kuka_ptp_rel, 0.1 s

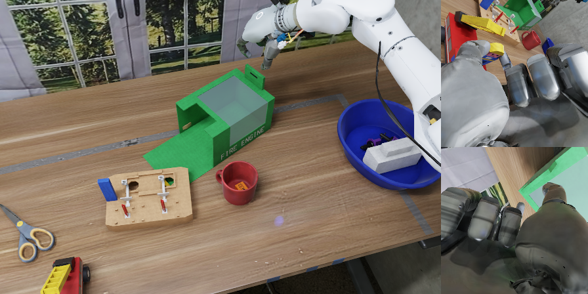R joints 8 -38 -44 -55 -50 39 34, 747 -242 221, 22 -24 -95, -90 -42 -10, 40, tips -60 -137 234, -56 -187 236, -23 -142 136, -2 -144 133, 17 -151 126. L joints 142 71 -39 -106 143 38 45, 307 304 125, 96 -24 -12, -24 -97 0, 16, tips -74 151 216, -76 177 219, -45 148 126, -24 150 123, -4 157 116. Camera 39 67 852, 59 -17 -79, -28 -96 0

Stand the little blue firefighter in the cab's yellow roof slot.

R: GRIP(41.9)
L: PTP_REL {A1 -0.64, A2 0.59, A3 1.22, A4 1.02, A5 -0.23, A6 1.26, A7 -0.23}
L: GRIP(0.0)
L: SET_thumb({thumb_x 0.5, thumb_y 0.9, thumb_z -0.4})
